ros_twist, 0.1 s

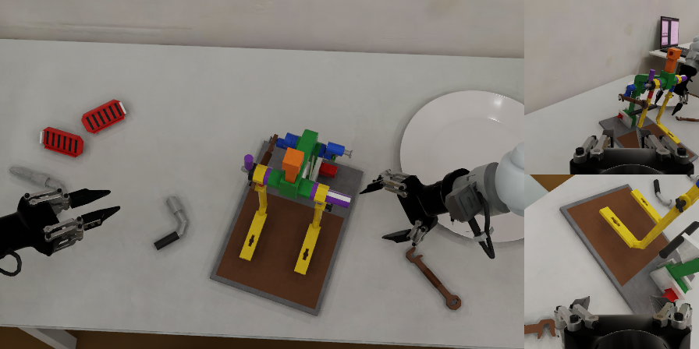R 523 -164 65, 8 58 -81, 73 52 44, 88. L 441 252 241, 54 -76 -37, -77 -62 16, 34. Camera 113 -1 1092, 42 3 -91, 8 -100 0

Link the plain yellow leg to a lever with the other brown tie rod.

right_twist: {linear: {x: -0.040, y: -0.054, z: -0.001}, angular: {x: -0.29, y: -0.32, z: 0.51}}
right_gripper: {position: 0.069}
left_twist: {linear: {x: 0.000, y: 0.000, z: 0.000}, angular: {x: 0.00, y: 0.00, z: 0.00}}
left_gripper: {position: 0.035}
